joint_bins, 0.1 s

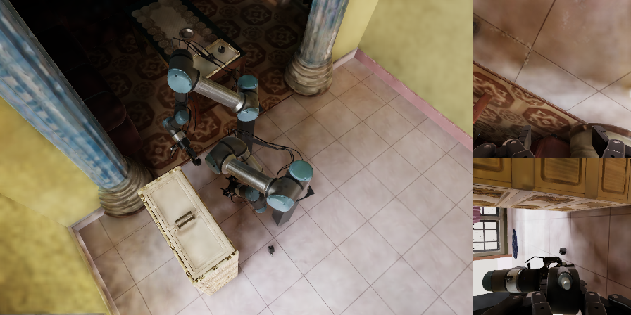R joints 65 -38 118 -119 -48 120, 410 -143 453, -25 85 -47, 11 -46 -88, 37. L joints 28 13 122 -274 -92 -20, 295 6 302, 32 -68 -67, 73 62 -28, 72. Camera 540 727 2162, -19 -41 -89, -91 42 0

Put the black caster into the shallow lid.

120 116 133 129 127 125 1 128 128 128 128 128 128 209
